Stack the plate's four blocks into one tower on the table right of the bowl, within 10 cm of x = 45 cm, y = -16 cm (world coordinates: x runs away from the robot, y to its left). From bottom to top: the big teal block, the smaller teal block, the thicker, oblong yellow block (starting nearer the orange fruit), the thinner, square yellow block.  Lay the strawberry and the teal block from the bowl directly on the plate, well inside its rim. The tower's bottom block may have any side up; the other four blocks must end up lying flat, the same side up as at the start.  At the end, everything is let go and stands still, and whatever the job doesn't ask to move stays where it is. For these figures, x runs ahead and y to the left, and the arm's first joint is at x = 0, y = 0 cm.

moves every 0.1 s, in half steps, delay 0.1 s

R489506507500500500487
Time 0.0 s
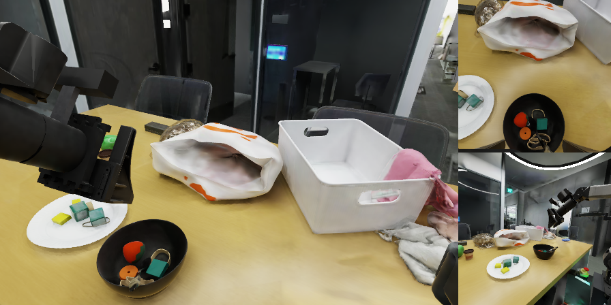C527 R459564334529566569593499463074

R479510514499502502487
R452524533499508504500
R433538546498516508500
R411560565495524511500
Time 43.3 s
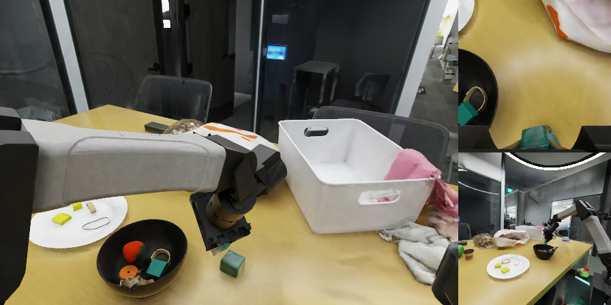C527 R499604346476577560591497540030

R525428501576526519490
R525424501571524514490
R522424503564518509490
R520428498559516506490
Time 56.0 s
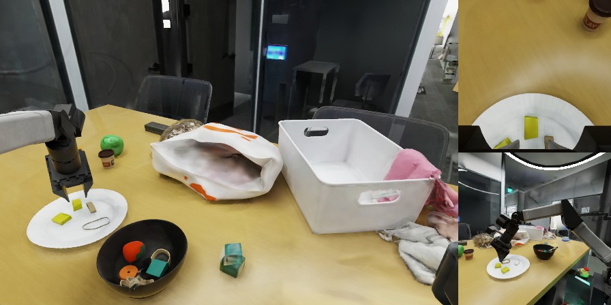C527 R404612393471586541584503553037

R483520522508500500500
R482510524510500501500
R483506520511500499500
R485512516507500498500
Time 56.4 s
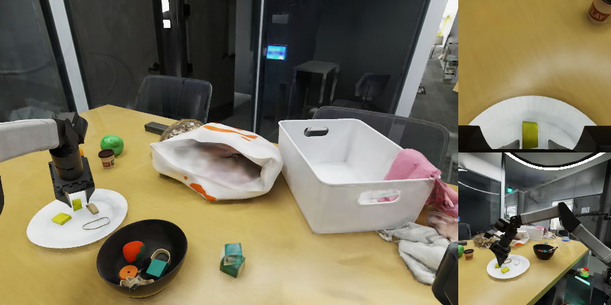C527 R403616394471586541585504553037

R486512512506498500500
R487512508
R489508509
R489506507
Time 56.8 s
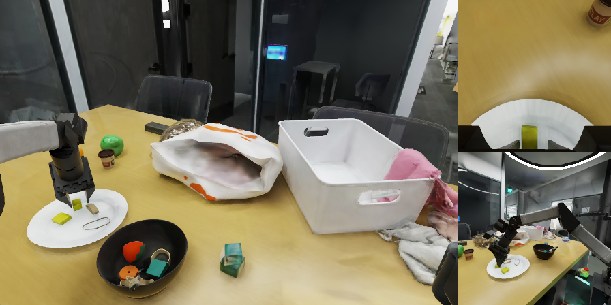C527 R403617395471586542585503553037

R489508507
R490508505
R491508503
R492508500
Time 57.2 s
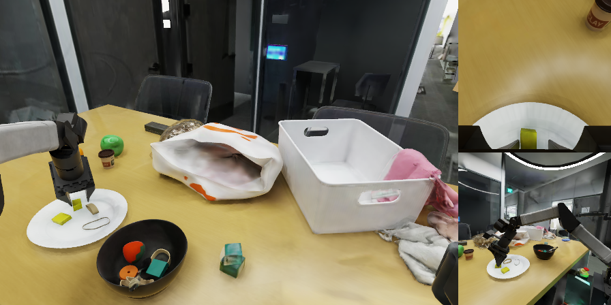C527 R402617396470585543585502553037

R496502499
hold
hold
hold
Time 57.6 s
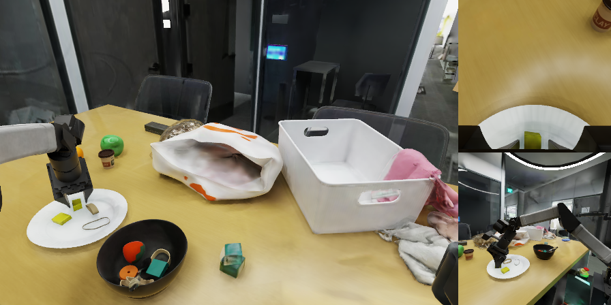C527 R401618396470585543584502554037

R504498501
R502498501
R502498501
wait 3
R502498501500500500463
R500498500500500500463
R500498500500500500478
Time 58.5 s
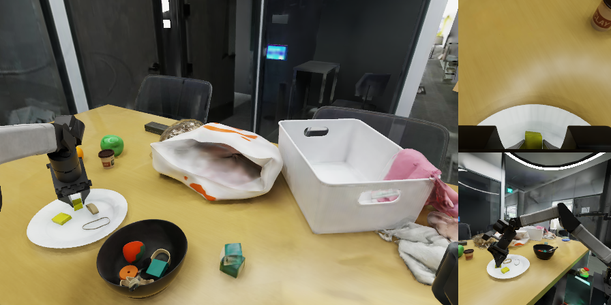C527 R401618396470585543584502554019

R500498500500500500484
R500498500500500500484
R500498500500500500484
R501482498
R503468497
R508432488498500499490
R511398478496500499490
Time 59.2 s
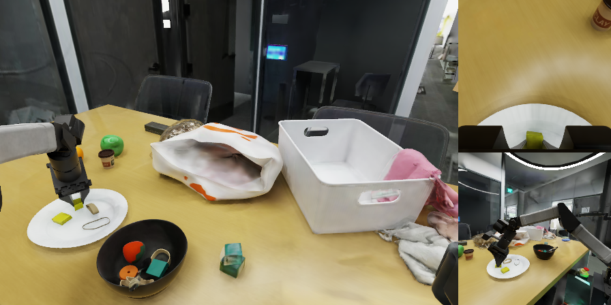C527 R401617395470585543584502554017

R538374464499510497490
R569362446503518499490
R614376422503532499490
R644388413504540499490
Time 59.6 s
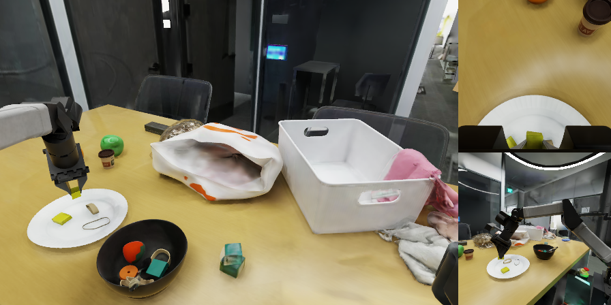C527 R406605392472586543586502551017

R659414411505550497490
R660438418507554498490
R652456422508556496490
R649462425509556497490
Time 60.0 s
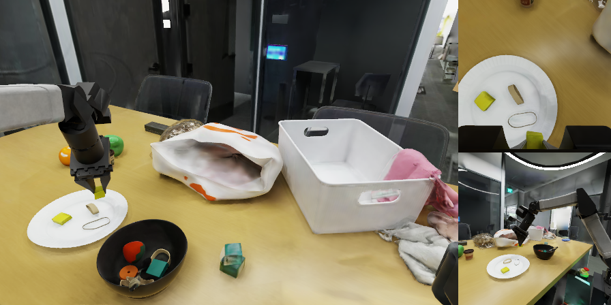C527 R432595376485587546597502526017

R650462429510558495490
R652462430513560493490
R652464428513560493490
R651468425513558493490
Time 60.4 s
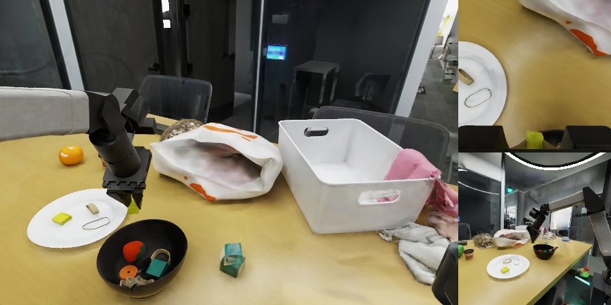C527 R457594363502588547600501494017

R650472427511554493490
R650476427511550493490
R642482435509544492490
R633486441509538492490
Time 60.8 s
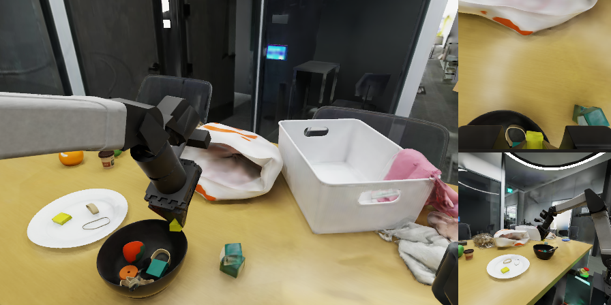C527 R483594350517588544593500464017

R609496458509528492490
R596504475508520494490
R568512496506512495490
R550514509504506495490
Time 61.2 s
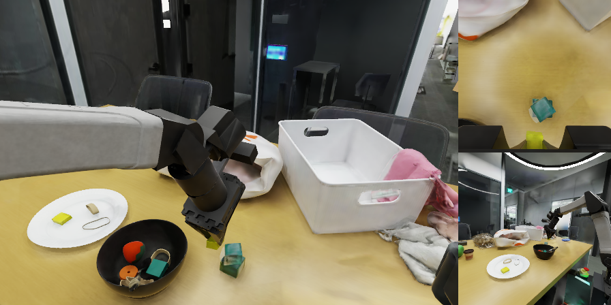C527 R500595340527587541585499448017

R527504515506500495490
R518492516506498494490
R514484515506498494490
R512484514506498494490
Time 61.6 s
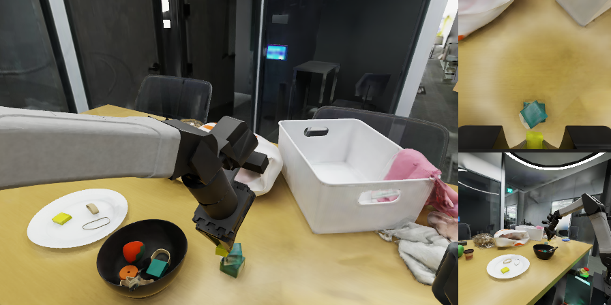C527 R503598340527588540584499446017

R512486514506498494490
R512486514506498495490
R511486512506498495490
R508490509
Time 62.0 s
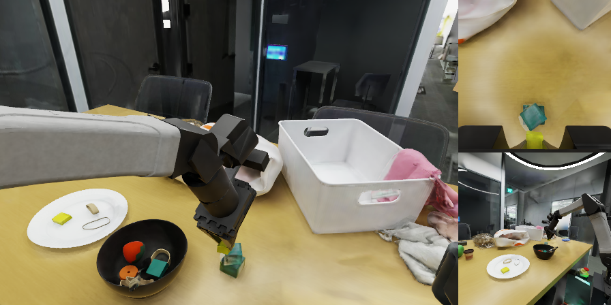C527 R504597341528586542584498446017

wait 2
R498504499
R499504497
R499504497
R499504497
R498504499
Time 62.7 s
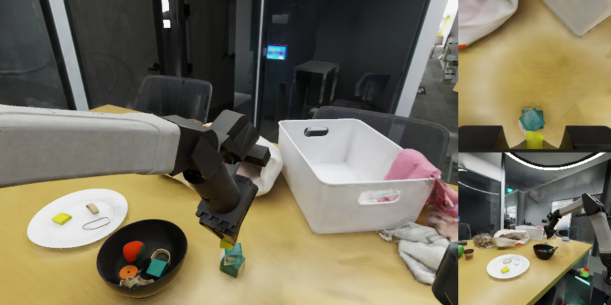C527 R505596342529585543584498447017

R498504499
R498504499
R498504499
R501510509
R507518519
R510526528
R515524534
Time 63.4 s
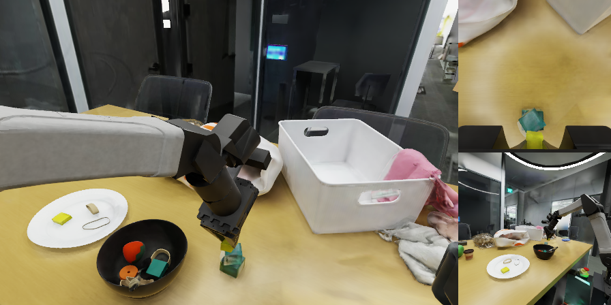C527 R506599343528586542585498447017

R511516531
R509510526506500495490
R504504520506500495490
R504504514506500495490
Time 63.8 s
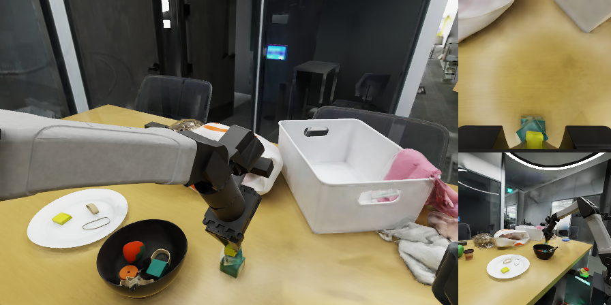C527 R507604345528587542585498447017

R500510508
R494514505
R490518499
R488518498
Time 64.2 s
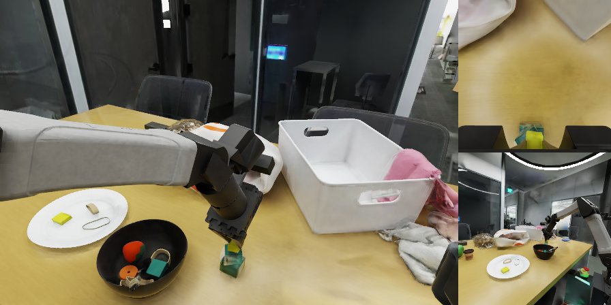C527 R509603347530585544585497447017

R488516498
R490512499
R490510499
R490510499
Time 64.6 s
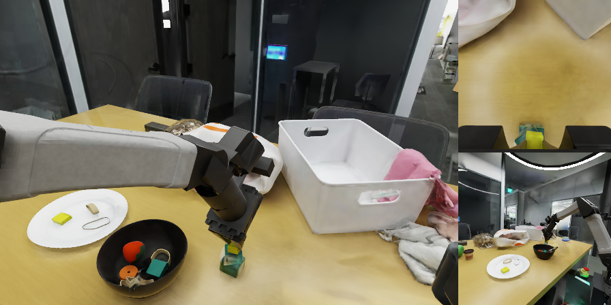C527 R509604347530585544585497447017

R490508499
R492504500
R494504498
R495504496
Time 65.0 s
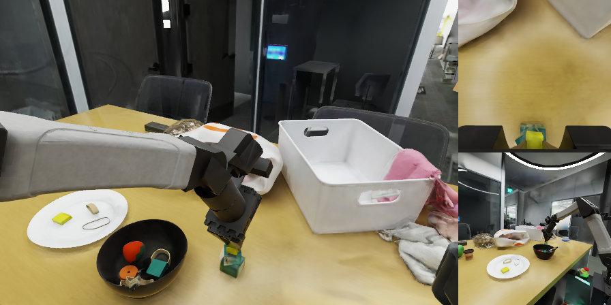C527 R508605347530585544585497448017

R495504496
R495504496
R495502496
R495502496
R495502496
R495502496
R495502496
R495502496
R497502497
R497502497
R497502497497500503532
R497502497497500503532
R497502497497500501529
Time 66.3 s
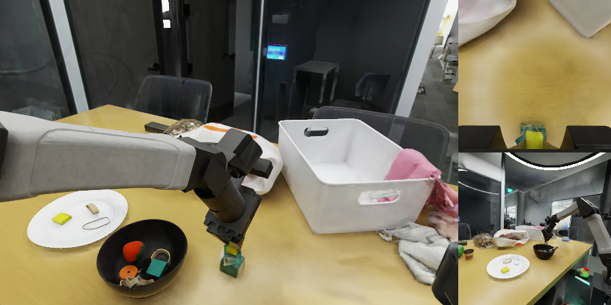C527 R508605347529585543585498447030

R504498501500500500508
R508496500
R510494503
R510494503
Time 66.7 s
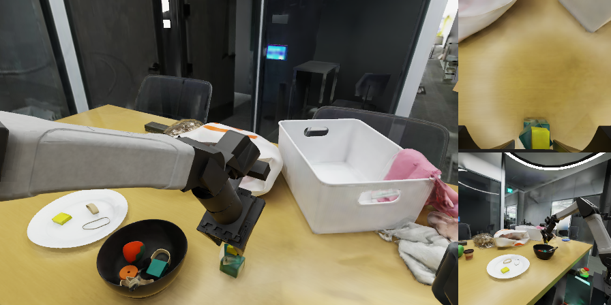C527 R506606346528586542585498447049

R510494503
R508478502
R506462502
R497426497501500498500
R492396491500500500500
R453396504501486498500
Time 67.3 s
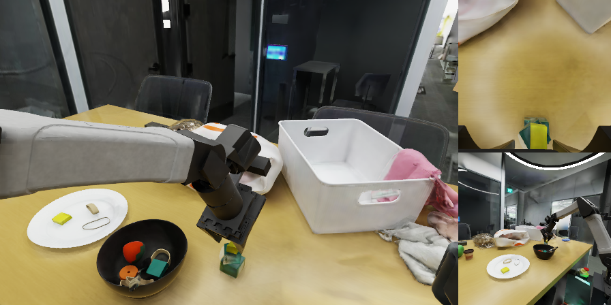C527 R506602346527587541585498447049

R416406516503472497500
R365434529501446496500
R333448547503426497500
R321468549503410499500
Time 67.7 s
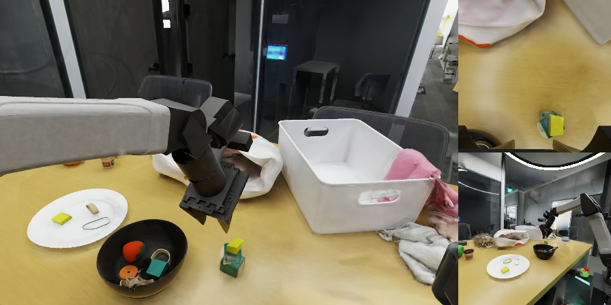C527 R495593350522587544591498459049

R329482545502404501500
R343488539502400501500
R351488533502400501500
R355490535504398501500
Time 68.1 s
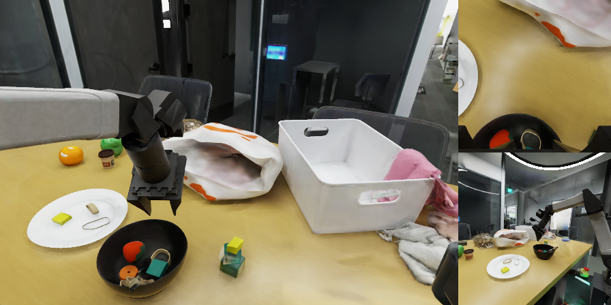C527 R467593358498588547600500505049

R357494537504398501500
R357500544504398501500
R356508545501398503500
R348516545501400504500
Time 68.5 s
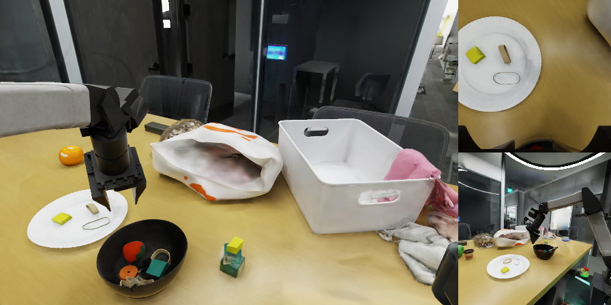C527 R444594365475588540585501552049

R343518546501404504500
R348522545501416504500
R358522546503428503500
R388528538503450503500
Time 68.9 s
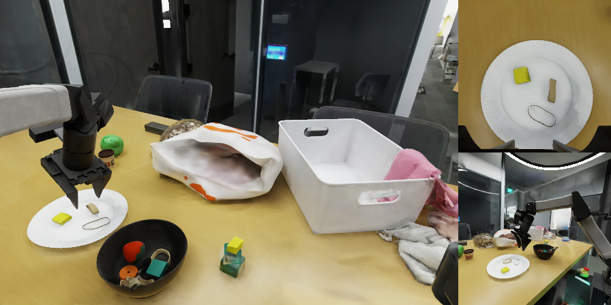C527 R420599374460589523554503584049

R415532530505468504500
R449530516503484503500
R471524512503490503500
R485512516508494502500
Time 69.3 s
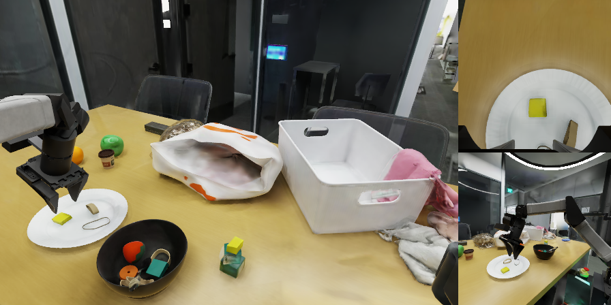C527 R406605376456589514539505592049

R490508518508496502500
R493506517508496502500
R493506515508496502500
R493506515508496502500
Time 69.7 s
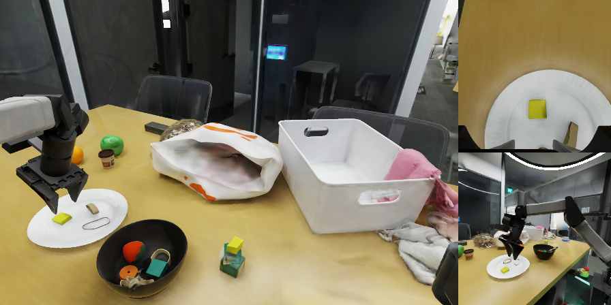C527 R405605377456589514539504592049

R493506515506496502500
R495504511506496502500
R493502508
R494498506
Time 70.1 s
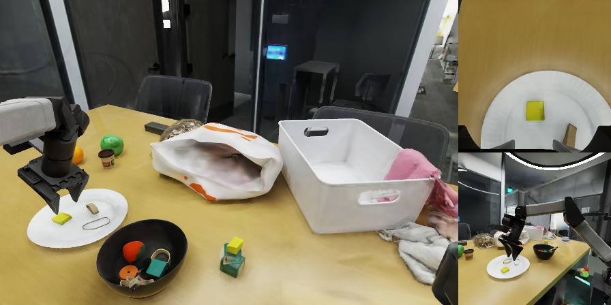C527 R405606378456588516538503592049

R495498503
hold
hold
hold
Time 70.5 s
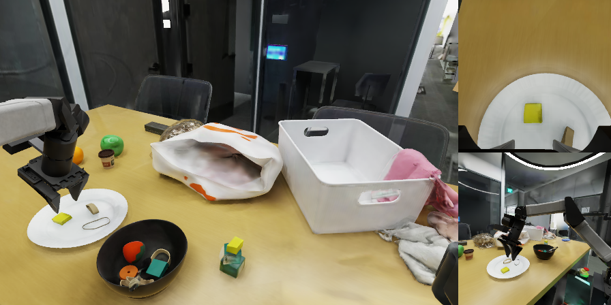C527 R405606379455588516537502593049

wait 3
R489508503
R475518507
R464534514499502502500
R458548520
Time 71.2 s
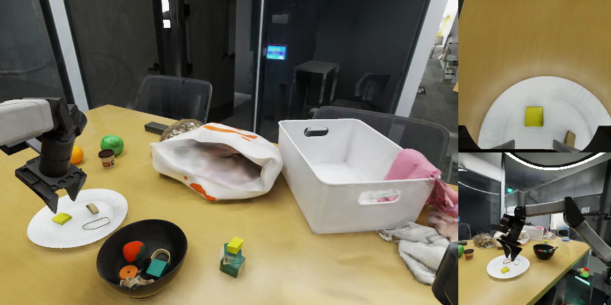C527 R403607379454588516535501593049

R469550518499506502500
R483546514500508500500
R495534509500508500500
R501524511500508500500
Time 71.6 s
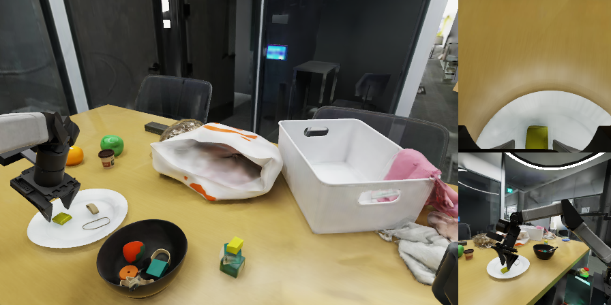C527 R397615380454587515534502594049

R501518509500508500500
R503518505500506500500
R501516503498506499500
R502514501498506499500
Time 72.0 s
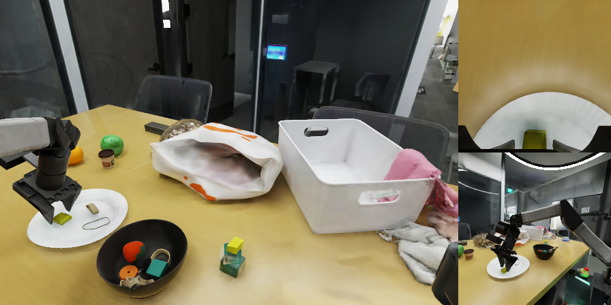C527 R397617381454587516535502594049

R501508503498506499500
R502506501498506499500
R502506501498506499500
R502506501498506499500
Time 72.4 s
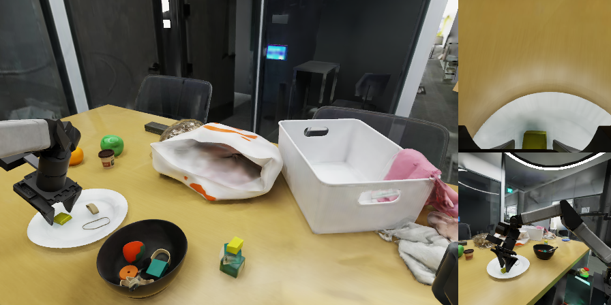C527 R397618381454587516535502594049

R502506501498506499500
R503504499
R503504499
R503504499
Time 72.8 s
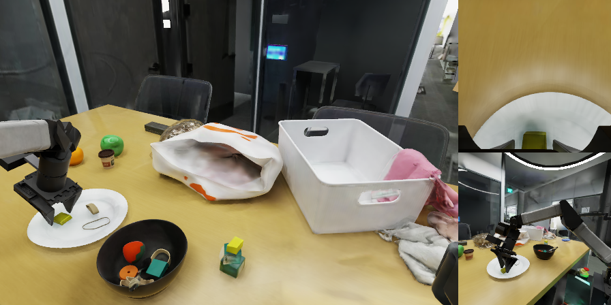C527 R397618381453587516537502593049

hold
hold
hold
R504500501501500498460
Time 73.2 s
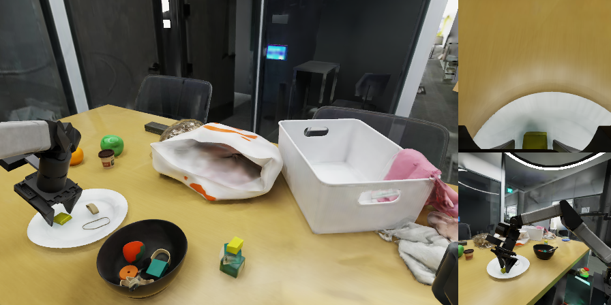C527 R397618381453587516537503593049

R504500501499500497460
R502500501501500498465
R502498501501500498474
R502498501501500498474
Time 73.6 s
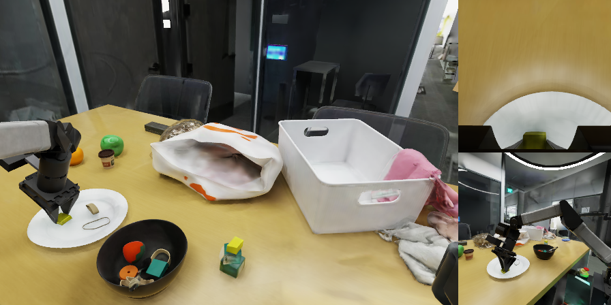C527 R397619381454587516537502593026

R502498501500500500474
R502486501
R504472501
R506438495496500499490
R509408490
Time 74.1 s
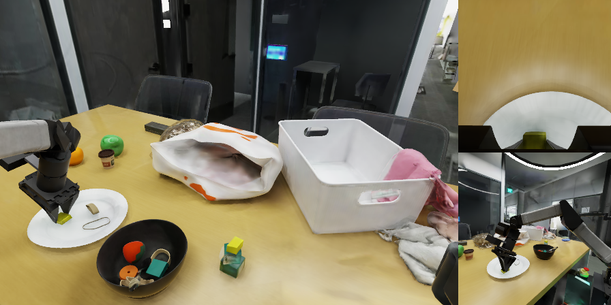C527 R397617381454587516537502593026

R524384484496510501490
R537378474494518500490
R574388458494534500490
R614388450497548501490
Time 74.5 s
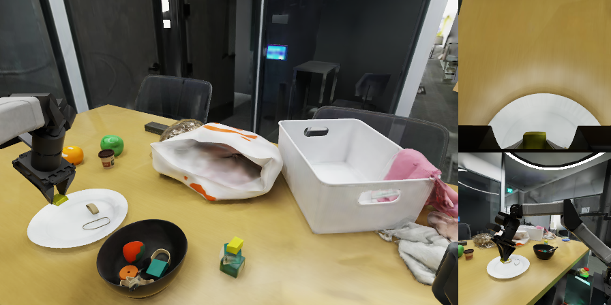C527 R398604383455587519540501591026

R647400437499564502490
R661400439508574502490
R661412445515580500490
R655426454517584499490
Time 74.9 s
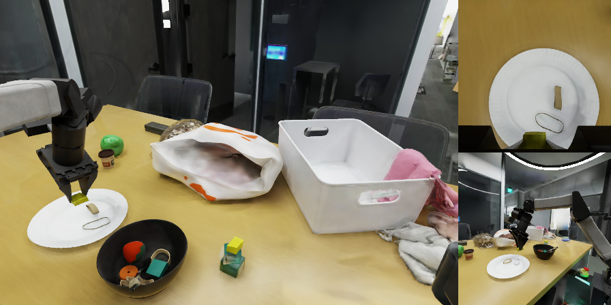C527 R420595371463589526567507574026

R652440457517586499490
R652450457515590498490
R655456454515590498490
R656458450516592497490
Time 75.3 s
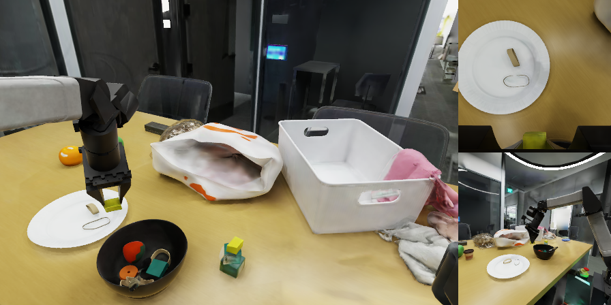C527 R445591362479590539593505537026

R656460448516590497490
R657462446514588494490
R656464448514582494490
R655468445514578494490
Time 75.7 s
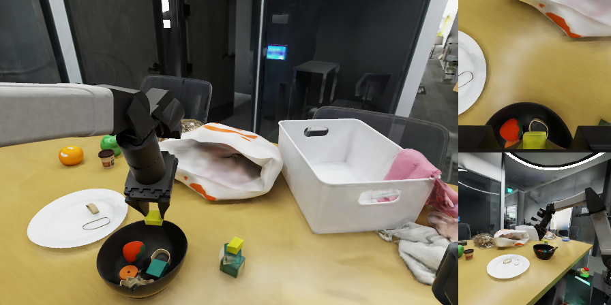C527 R471592352500590544600504491026

R643472450513566493490
R634480458512556495490
R612488476510540495490
R599498491510530495490
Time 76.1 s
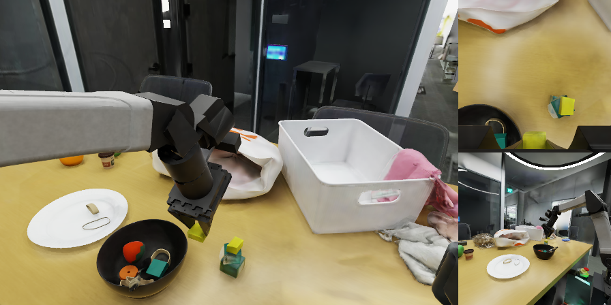C527 R493591343517589543591503458026

R568502502508520496490
R548502508508514496490
R530490511508508496490
R522482511508504494490
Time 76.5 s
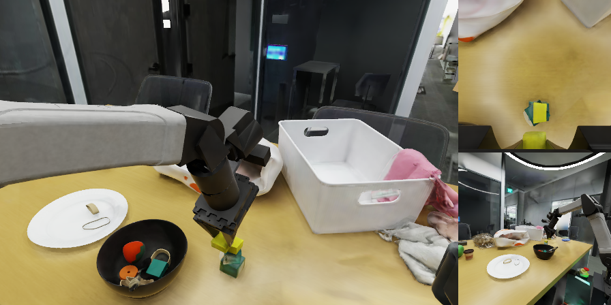C527 R502595341521589540586503448026

R520476510508504494490
R519476508508502494490
R519476508508502494490
R517476507508502494490
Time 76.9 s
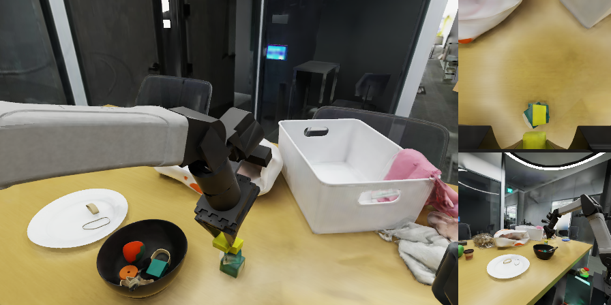C527 R503595342522589541585503448026

R515480507508502496490
R509486505505502497490
R503490503
R499494502
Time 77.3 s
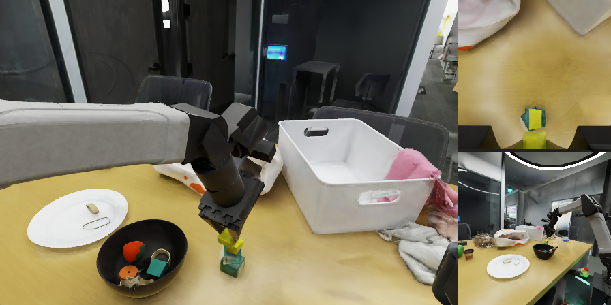C527 R505593343524587543585502447026

R497496501
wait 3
R503506509
R506512521
R510524528
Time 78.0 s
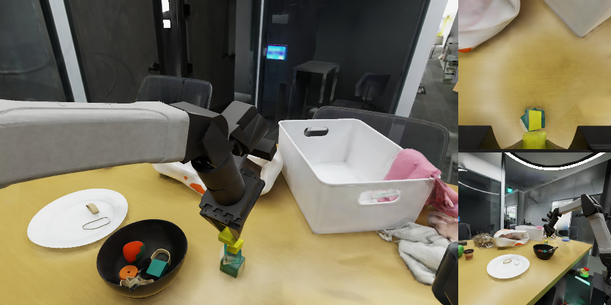C527 R506592343525587543584502447026

R511542533499498502490
R505550525
R498548518
R496538513
